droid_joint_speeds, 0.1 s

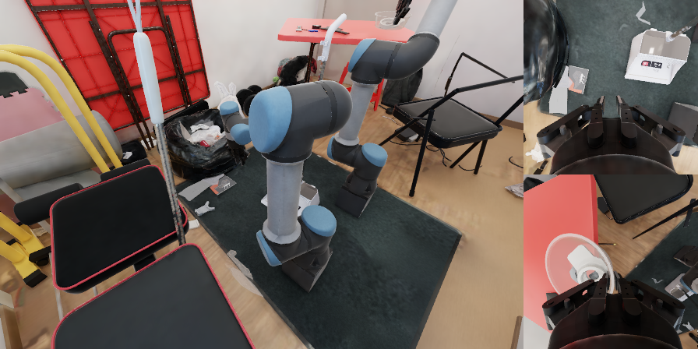R joints -265 -92 47 -64 -81 65, 213 -673 824, 19 -31 -93, -49 79 -36, 8. L joints -204 -85 117 -125 -96 56, 485 151 297, 0 -12 -99, -98 -18 2, 24. Camera -135 694 943, 49 -56 -67, -75 -66 1

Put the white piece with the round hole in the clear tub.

[0.20, 0.53, -0.47, -0.09, -0.07, 0.19, 1.00, 0.00, 0.00, 0.00, 0.00, 0.00, 0.00, 0.72]
